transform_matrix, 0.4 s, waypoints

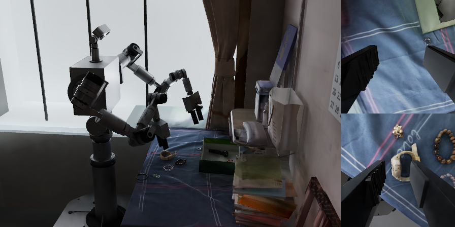R 283 18 76, 19 15 -97, 62 -78 0, 35. L 465 250 143, 32 -13 -94, -35 -94 1, 64. Camera 512 -1773 921, -10 93 -34, 99 11 0
right matrix: 0.759 0.622 0.192 0.283 0.603 -0.783 0.153 0.018 0.245 0.000 -0.969 0.076; gripper: 0.035
left matrix: 0.879 -0.351 0.322 0.465 -0.327 -0.936 -0.129 0.250 0.347 0.008 -0.938 0.143; gripper: 0.064

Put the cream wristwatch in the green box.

right matrix: 0.761 0.619 0.195 0.282 0.601 -0.785 0.149 0.022 0.245 0.004 -0.969 0.069
